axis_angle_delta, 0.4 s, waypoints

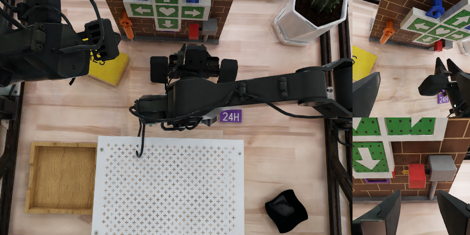R 133 -46 139, 89 -2 -45, -2 -100 0, 36. L 80 130 288, 50 -40 -77, 0 -89 46, 75. Camera -116 -12 742, 14 0 -99, 3 -100 0

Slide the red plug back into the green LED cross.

right position: 3.9 -0.1 -1.8; rotation: 0.99 -0.12 -0.08 0.6; gripper: 3.6
left rotation: 0.31 0.15 0.94 0.1; gripper: 7.6
